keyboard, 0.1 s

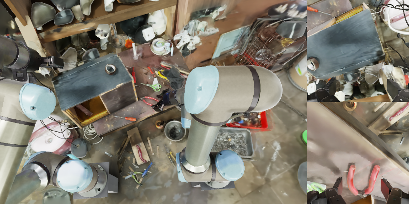R -1 930 506, -58 77 28, -43 0 -91, 70. L -403 534 446, -3 87 49, -100 1 -7, 88. Camera 954, -1 88 48, 100 2 0

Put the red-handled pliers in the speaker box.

R> f2 x4
